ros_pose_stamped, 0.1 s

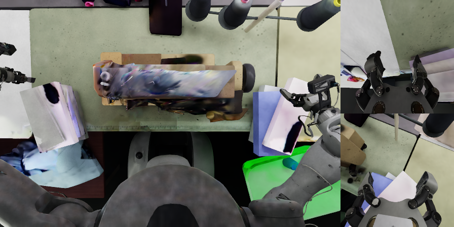R 358 -455 200, 75 29 -60, 37 -93 2, 121. L 392 632 86, 1 2 -100, -18 -98 -2, 81. Camera 298 -2 938, -7 1 -100, -1 -100 -1
right_pose: {position: {x: 0.3576, y: -0.4546, z: 0.1997}, orientation: {x: -0.877, y: -0.171, z: -0.442, w: 0.078}}
right_gripper: {position: 0.1206}
left_pose: {position: {x: 0.3916, y: 0.6318, z: 0.0863}, orientation: {x: -0.996, y: 0.092, z: -0.003, w: 0.009}}
left_gripper: {position: 0.0807}

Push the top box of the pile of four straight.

left_pose: {position: {x: 0.3960, y: 0.5942, z: 0.0752}, orientation: {x: -0.998, y: 0.054, z: 0.019, w: 0.002}}
left_gripper: {position: 0.0803}
